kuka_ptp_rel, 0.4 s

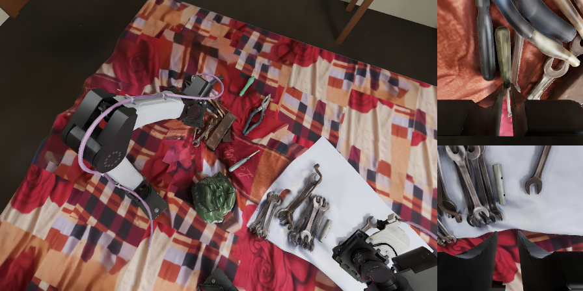R joints -16 91 72 -49 -6 -21, 327 -315 134, 38 0 -92, 10 -99 4, 28. L joints 11 100 52 -24 -7 -23, 313 299 11, 28 18 -94, 57 -82 1, 10. Camera 155 4 756, 21 22 -95, 73 -68 0

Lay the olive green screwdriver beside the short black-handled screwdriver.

R: PTP_REL {A1 -0.21, A2 -0.62, A3 -0.14, A4 -0.43, A5 -0.07, A6 0.04}
R: GRIP(28.5)
L: GRIP(0.0)
